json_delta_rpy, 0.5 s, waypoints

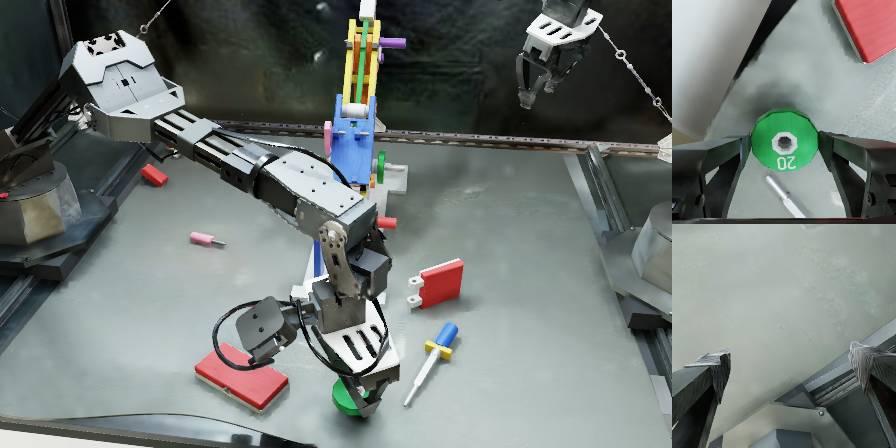R 143 -262 228, 15 21 -97, 83 -56 0, 66. L -259 -45 36, -1 0 -100, 87 50 -1, 51. Camera -745 -87 587, 82 11 -56, 13 -99 0

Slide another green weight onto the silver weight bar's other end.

{"right": {"grip": 1.00}, "left": {"position": {"x": 140.2, "y": -88.2, "z": 77.2}, "rotation": {"roll": -26.2, "pitch": 2.9, "yaw": 8.6}, "grip": 0.16}}
